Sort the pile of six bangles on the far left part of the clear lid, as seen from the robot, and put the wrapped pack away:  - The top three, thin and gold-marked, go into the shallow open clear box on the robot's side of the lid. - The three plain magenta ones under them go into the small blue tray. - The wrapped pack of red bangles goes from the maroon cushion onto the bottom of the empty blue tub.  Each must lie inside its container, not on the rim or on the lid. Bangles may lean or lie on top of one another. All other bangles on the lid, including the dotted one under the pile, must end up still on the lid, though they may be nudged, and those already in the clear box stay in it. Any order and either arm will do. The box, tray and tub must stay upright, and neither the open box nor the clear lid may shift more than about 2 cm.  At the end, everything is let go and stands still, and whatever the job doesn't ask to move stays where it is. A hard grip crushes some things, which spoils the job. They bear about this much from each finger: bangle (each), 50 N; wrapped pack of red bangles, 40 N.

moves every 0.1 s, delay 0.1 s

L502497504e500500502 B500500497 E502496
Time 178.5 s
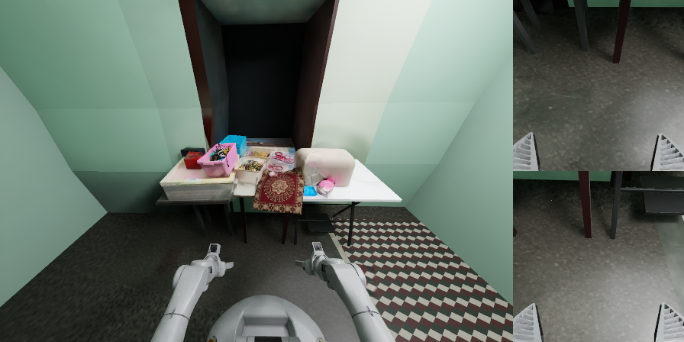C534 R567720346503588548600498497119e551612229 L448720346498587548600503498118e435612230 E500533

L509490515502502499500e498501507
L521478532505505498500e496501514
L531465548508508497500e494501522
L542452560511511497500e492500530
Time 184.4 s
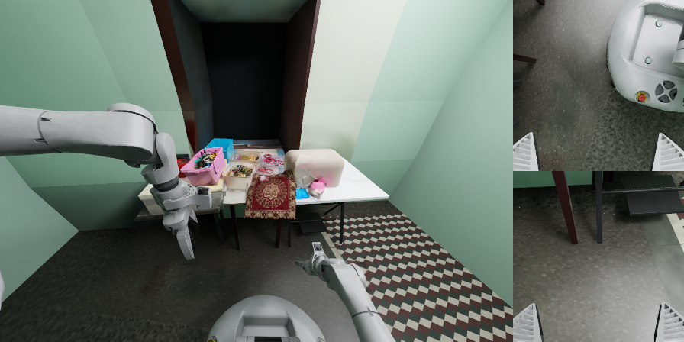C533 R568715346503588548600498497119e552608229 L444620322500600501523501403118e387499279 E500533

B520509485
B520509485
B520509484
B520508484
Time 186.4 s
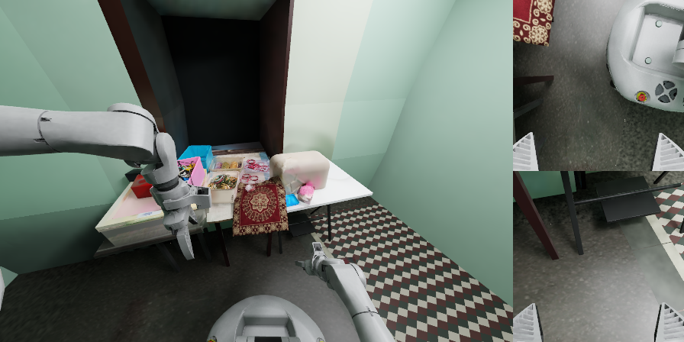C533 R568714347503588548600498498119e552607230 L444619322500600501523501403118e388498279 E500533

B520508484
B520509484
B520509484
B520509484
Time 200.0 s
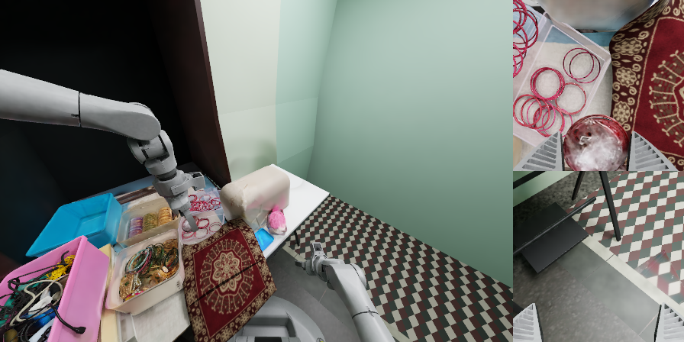C533 R569719347503588548600498497119e552611230 L433627346501600507567504426068e400489288 E500533

L417495545508471500500e488511492
L405496537508470500500e487512491
L395496526508469501500e487513491
L389495514507469502500e488513491
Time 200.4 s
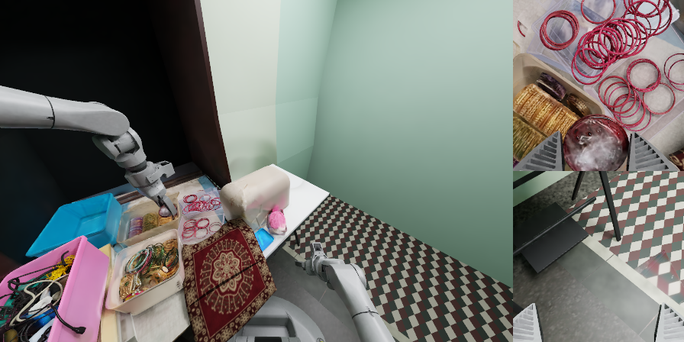C533 R569719347503588548600498497119e552611230 L398626364496599517591510460068e395493285 E500533

L388495501507470503500e489513491
L390497487506472504500e489513491
L397495478506474504500e490513491
L406495471505476504500e491512492
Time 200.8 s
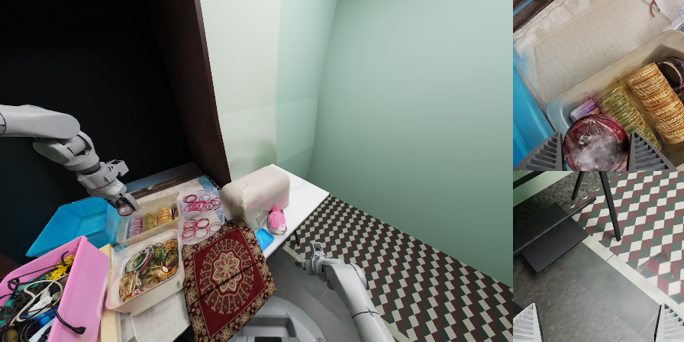C533 R569719347503588548600498497119e552611230 L352625364483596521599517501068e391498281 E500533

L420495468504479504500e493511493
L436497468503483503500e494509494
L454497474502488503500e496507495
L473498485501493502500e497504497
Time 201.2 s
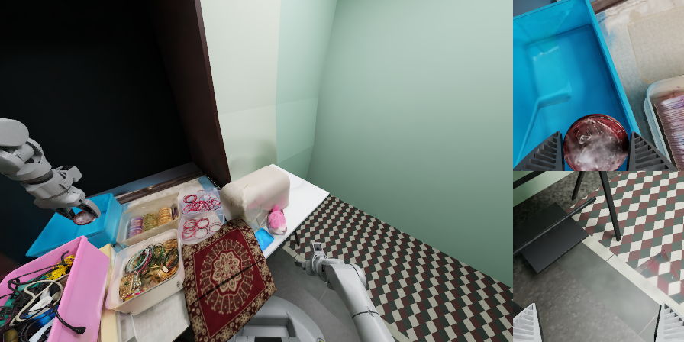C533 R569719347503588548600498497119e552611230 L321623353473594520594521528068e388502279 E500533

L489499495501497501500e499502499
L496501496
hold
hold
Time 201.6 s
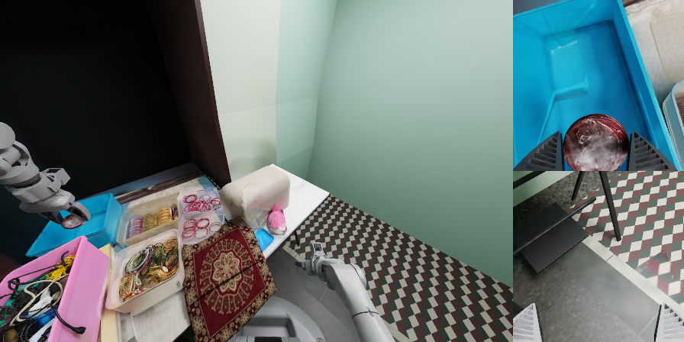C533 R569719347503588548600498497119e552611230 L316623350471594519592522532068e387503278 E500533

hold
hold
L496504501
L492508503
L490512502
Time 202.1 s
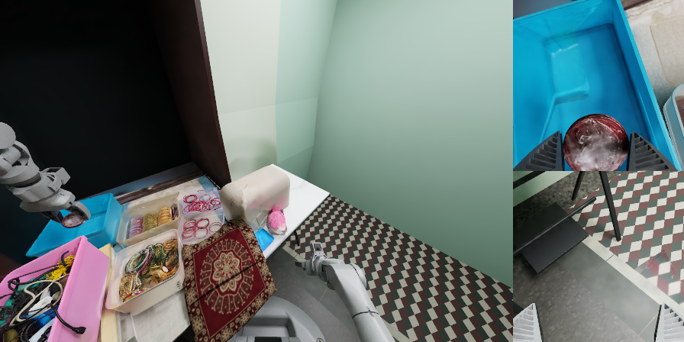C533 R569719347503588548600498497119e552611230 L315623351471593520592522532068e388504280 E500533

L489513500
L489513499e500517511
L492511499e499515507
L492519488497498499500
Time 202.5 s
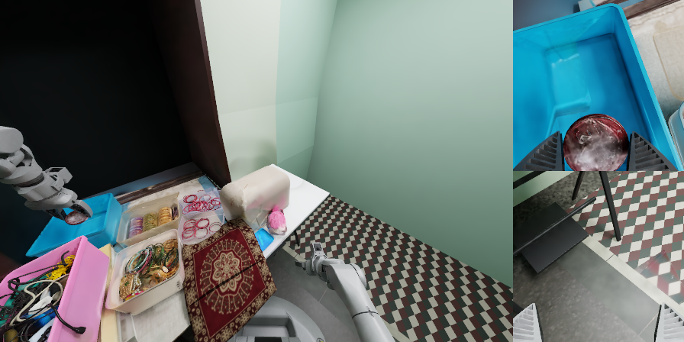C533 R569719347503588548600498497119e552611230 L311626355470593522592522532068e389507285 E500533

L492517493
L492516499500500501500e500514506
L492516499e498513503
L490517495500499501500
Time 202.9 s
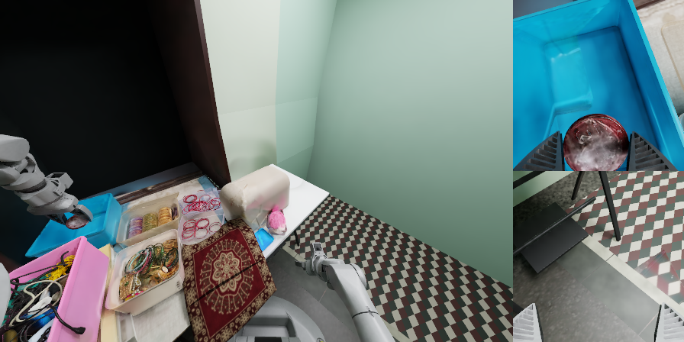C533 R569719347503588548600498497119e552611230 L309631355470593521592522533068e390513289 E500533

L490518493
L492516497500498500500
L493514499
L495515498500499501500
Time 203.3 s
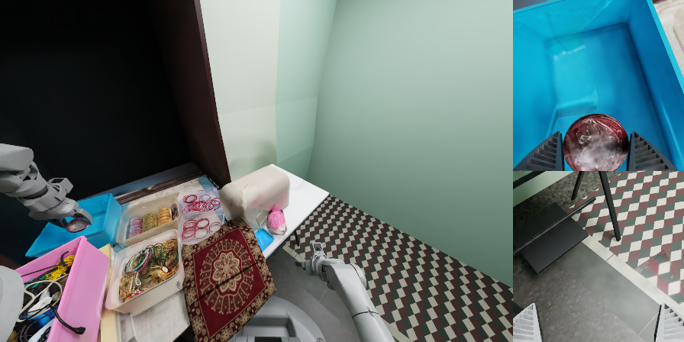C533 R569719347503588548600498497119e552611230 L305637355469593522591522535068e391518292 E500533

L496516498501499502500
L497517498502498501500
L497517497502498501500
L496517497501498502500
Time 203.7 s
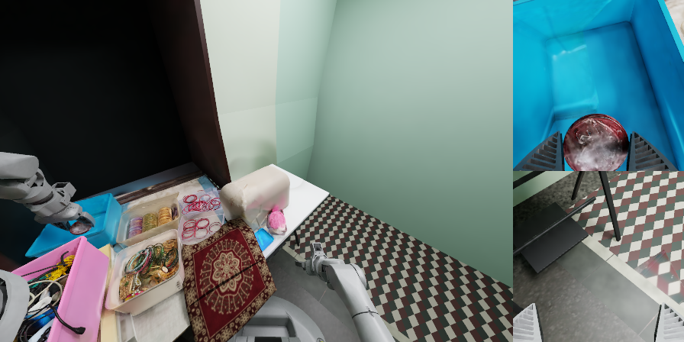C533 R569719347503588548600498497119e552611230 L304642356467592523590523537068e391522292 E500533

L497517498502498501500
L497517497502498501500
L497516495
L498516497501499501500
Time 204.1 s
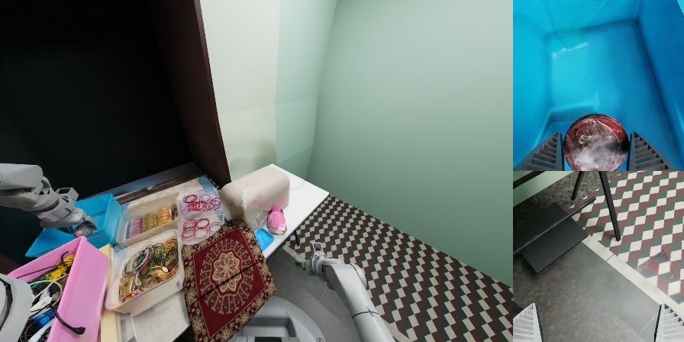C533 R569719347503588548600498497119e552611230 L303648356465590525589523540068e390525291 E500533

L497516497
L497517497501499501500e504512506
L497517498
L498513503501499502500
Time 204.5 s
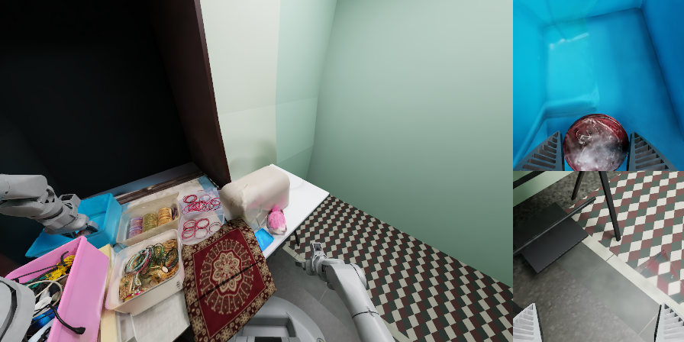C533 R569719347503588548600498497119e552611230 L302654355464589526588523542068e390529293 E500533

L499515500
L499516498
L499512498
L500507498499501500514
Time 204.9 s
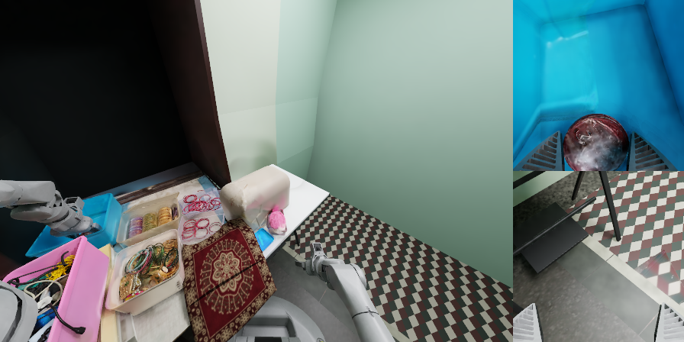C533 R569719347503588548600498497119e552611230 L301659356462589527587524543068e392534295 E500533

L500503499500500499512
L500501499500500499507
L501502498
L501502498
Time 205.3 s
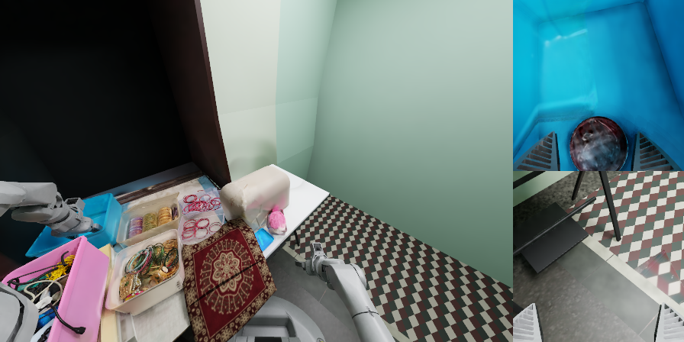C533 R569719347503588548600498497119e552611230 L301660357463589527587524543077e393536296 E500533

L501502497
L502495497
L503489497
L501483499
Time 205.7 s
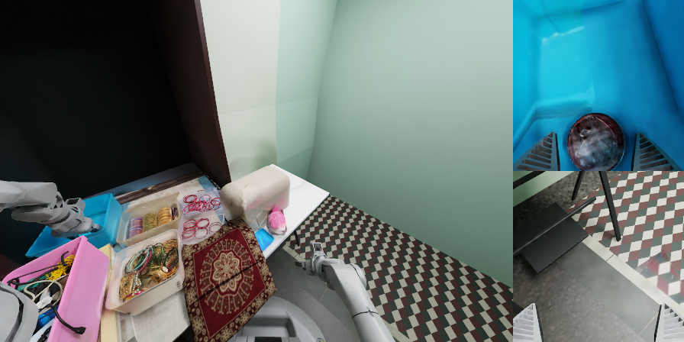C533 R569719347503588548600498497119e552611230 L302660356463589527588523542077e392535295 E500533

L501483500
L500484499
L501485499499501500500
L501484499499502500500
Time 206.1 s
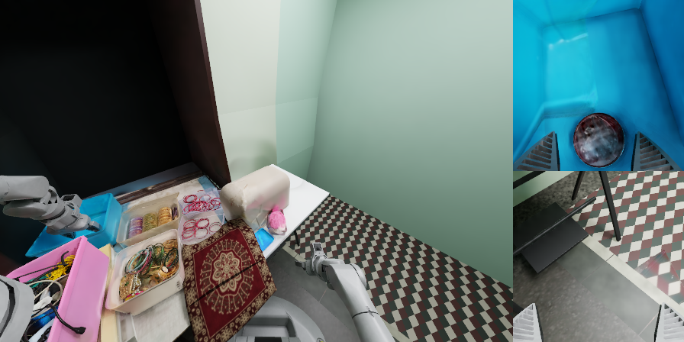C533 R569719347503588548600498497119e552611230 L303654355463589527588524542077e389527291 E500533

L502484500499502500500
L503484500499502499500
L503484500499502499500
L503484500499502500500
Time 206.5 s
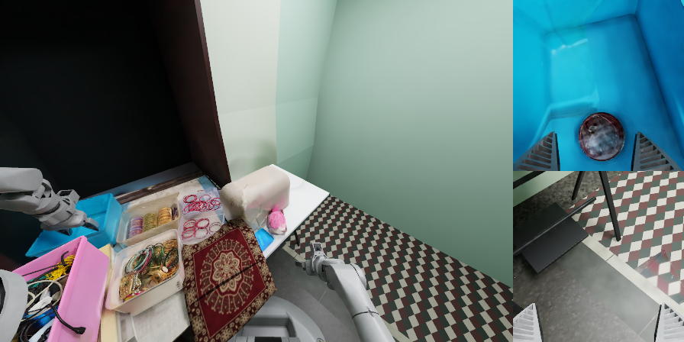C533 R569719347503588548600498497119e552611230 L304648355464590526589524539078e388522289 E500533

L503484500499503500500
L501489500
L502489501499502499495
L502488499497503499495
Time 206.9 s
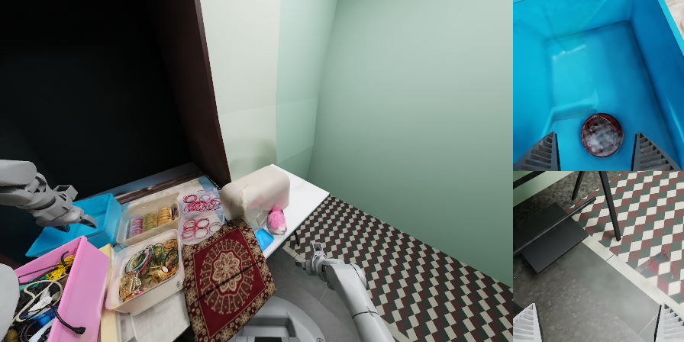C533 R569719347503588548600498497119e552611230 L305643355466590526590524535077e387518287 E500533

L502484500497503499493
L502483500498503500493
L501483501498504500493e499492496
L504484502498504499493
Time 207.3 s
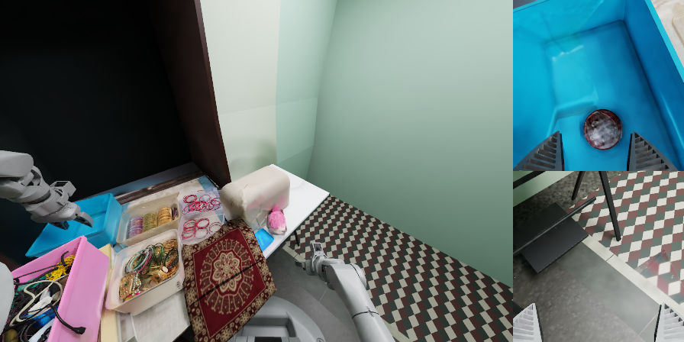C533 R569719347503588548600498497119e552611230 L306637355467592524592525530067e388515287 E500533

L503487497498503499493
L501490498498502499493
L502488502499502499493
L500487499497503500493
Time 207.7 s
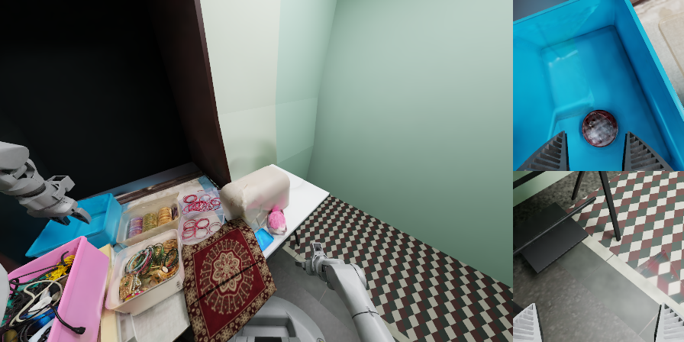C533 R569719347503588548600498497119e552611230 L308633355470593523594524525057e388513286 E500533

L502484499497504500493
L502484500498504500493e500493498
L503485501498503499493
L502492500499501499493
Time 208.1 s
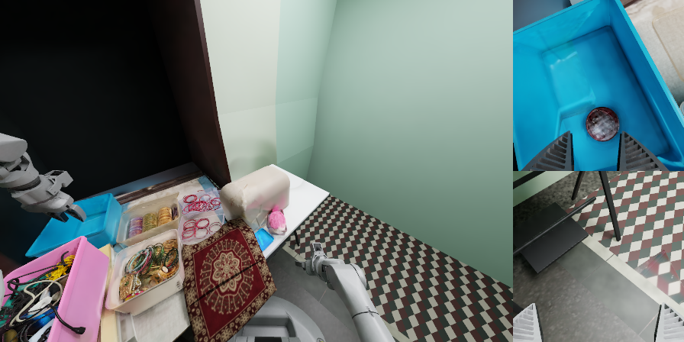C533 R569719347503588548600498497119e552611230 L309627354472594521595524519046e389510287 E500533

L498497499499500501493e499500498
L498500498500500501493
L498503495499500500493
L498501496499500500493
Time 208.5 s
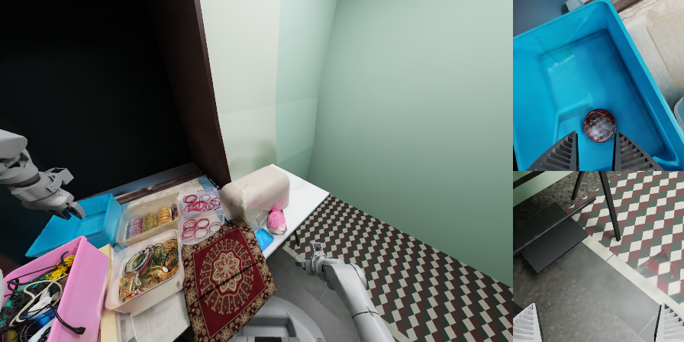C533 R569719347503588548600498497119e552611230 L309626355472594521595524518035e389510286 E500533

L498500498499500500493
L500500500500500500493
L500500501500500500494
hold
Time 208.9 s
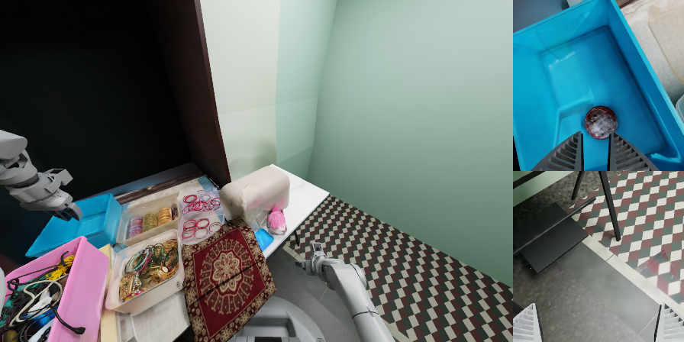C533 R569719347503588548600498497119e552611230 L309626354472594520595524518025e389510287 E500533

hold
hold
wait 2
L499498502501501501500e499499498
L496495510501503503500e500499500
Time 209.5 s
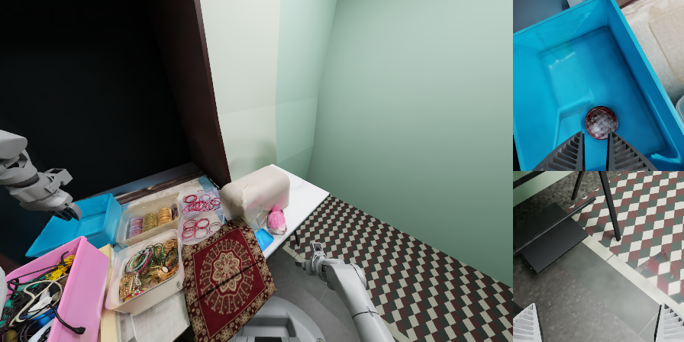C533 R569719347503588548600498497119e552611230 L309626354472594520595525518023e390510287 E500533

L493488527503507505500e502500504
L490488533503511507500e504502508
L491484542504515508500e506501510
L495479554504519510500e508501513
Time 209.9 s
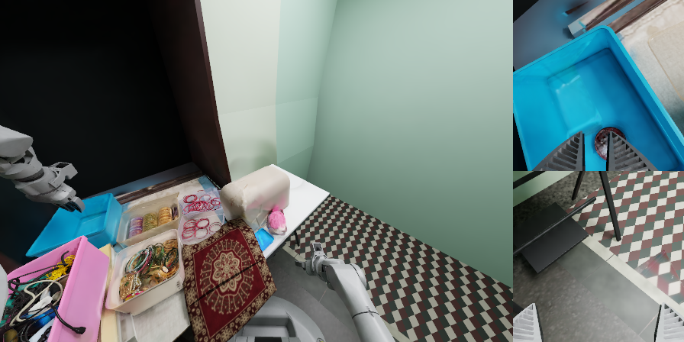C533 R569719347503588548600498497119e552611230 L306621365468591528595531508023e391510289 E500533

L502478561503522511500e509502515
L513479566503526512500e510503516
L524484567502528512500e511504517
L539482573501531511500e513505518
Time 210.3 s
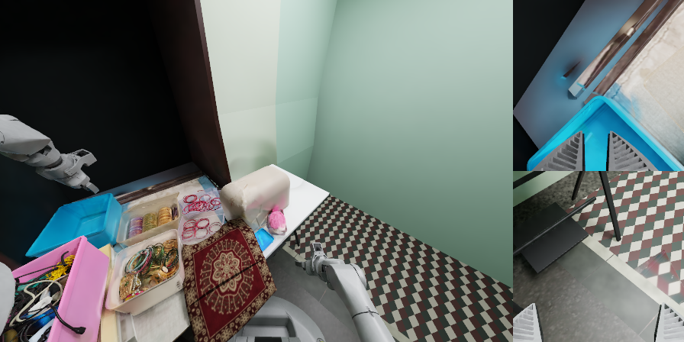C533 R569719347503588548600498497119e552611230 L309613389465583543586547480023e395511295 E500533

L552490568498534510500e514508519
L562501558496535509500e514510519
L571511549495536509500e515510519
L579519538493537508500e516511519
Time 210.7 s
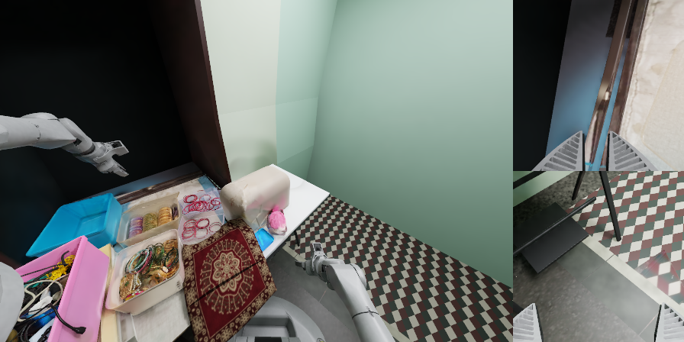C533 R569719347503588548600498497119e552611230 L331609414478580556559557443023e400513302 E500533

L584524526491537507500e517511518
L584532513490535506500e516512517
L581536500489534506500e516512515
L576537489488533505500e516513514
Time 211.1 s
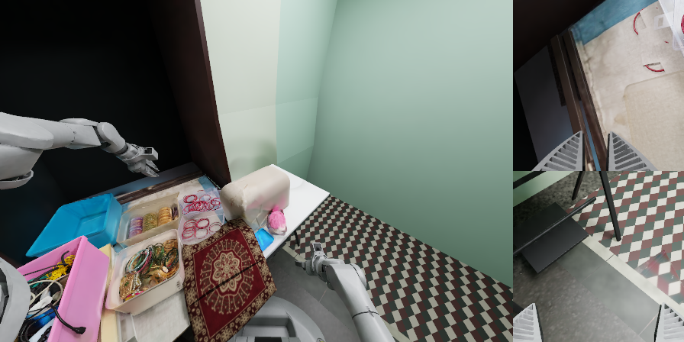C533 R569719347503588548600498497119e552611230 L364619421497585552516552416023e407518308 E500533

L568537480487531504500e515514513
L558537474487527504500e513514511
L546537469488523504500e512511509
L539528471490520503500e511509507
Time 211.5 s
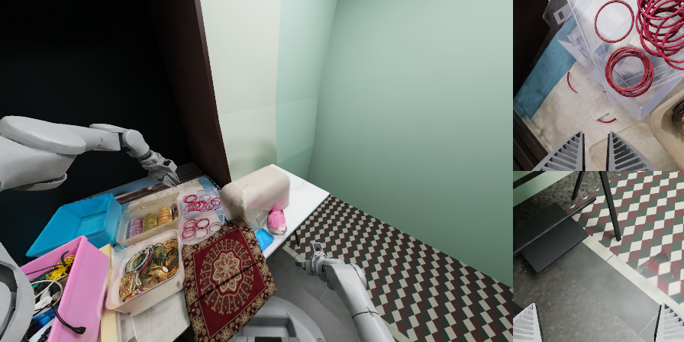C533 R569719347503588548600498497119e552611230 L389633411509593535476536410023e413522313 E500533

L531521475492517502500e509508506
L523514482494513501500e506508504
L512509488496507501500e503506502
L504506493498502500500e501504501
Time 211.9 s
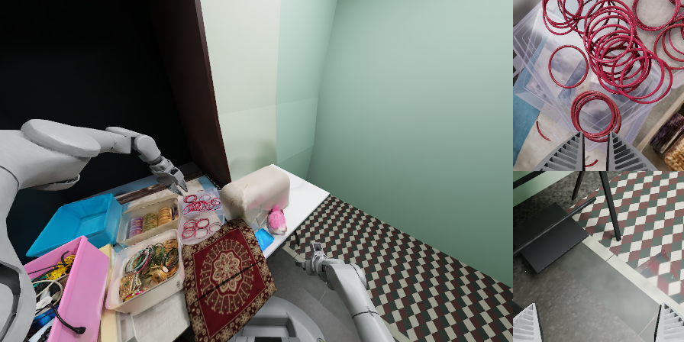C533 R569719347503588548600498497119e552611230 L399641402511597523456525414023e416525315 E500533

L503501499
L504499502
L503499502
L502499502
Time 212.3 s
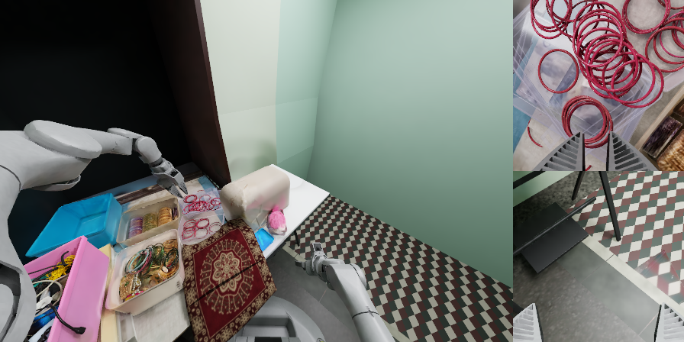C533 R569719347503588548600498497119e552611230 L399642400511597521455524414023e416525315 E500533

L502499502
L502500501
L502500501
hold
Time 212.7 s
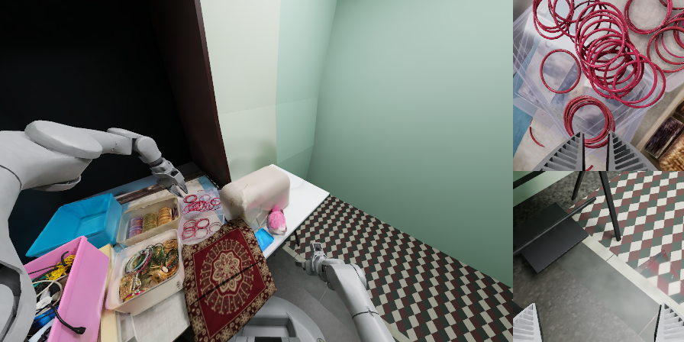C533 R569719347503588548600498497119e552611230 L400642401512597521455524414023e416525315 E500533

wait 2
L502503498498497501500
L504506496496494502500
L502505496496494502500
L501505497497495502500
